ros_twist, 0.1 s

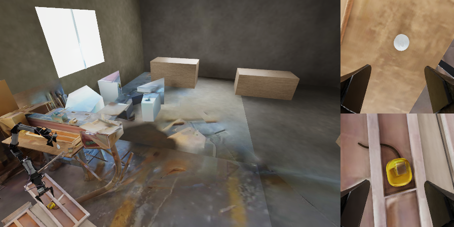R -63 -915 56, -7 -83 -55, -100 8 1, 87. L 341 -132 84, 40 -42 -81, -72 -69 0, 87. Camera -186 -2428 1556, 71 50 -50, 58 -82 0

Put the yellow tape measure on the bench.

right_twist: {linear: {x: -0.015, y: -0.010, z: -0.014}, angular: {x: -0.03, y: 0.01, z: 0.07}}
right_gripper: {position: 0.087}
left_twist: {linear: {x: 0.000, y: -0.004, z: -0.033}, angular: {x: 0.06, y: 0.02, z: 0.01}}
left_gripper: {position: 0.085}
